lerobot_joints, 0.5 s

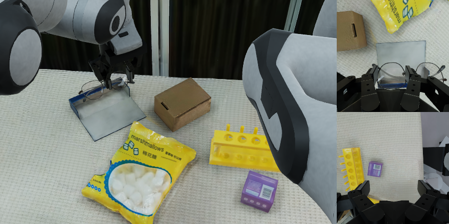R joints -1 -40 -1 -152 0 113 45, 337 -258 322, 0 0 -100, -100 2 0, 85. L joints -6 26 -2 -108 1 134 87, 626 157 137, 0 0 -100, -63 78 0, 48. Camera -177 -109 973, 65 11 -75, 17 -98 0
{"right_j1.pos": -0.6, "right_j2.pos": -39.6, "right_j3.pos": -0.5, "right_j4.pos": -152.2, "right_j5.pos": -0.3, "right_j6.pos": 112.7, "right_j7.pos": 45.3, "right_grip.pos": 100, "left_j1.pos": -6.4, "left_j2.pos": 25.8, "left_j3.pos": -2.0, "left_j4.pos": -108.5, "left_j5.pos": 1.0, "left_j6.pos": 134.3, "left_j7.pos": 86.9, "left_grip.pos": 56}

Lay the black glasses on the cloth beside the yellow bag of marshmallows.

{"right_j1.pos": -0.6, "right_j2.pos": -39.6, "right_j3.pos": -0.5, "right_j4.pos": -152.2, "right_j5.pos": -0.3, "right_j6.pos": 112.7, "right_j7.pos": 45.3, "right_grip.pos": 100, "left_j1.pos": -9.5, "left_j2.pos": 22.1, "left_j3.pos": -2.1, "left_j4.pos": -114.3, "left_j5.pos": 1.0, "left_j6.pos": 136.4, "left_j7.pos": 82.6, "left_grip.pos": 9}
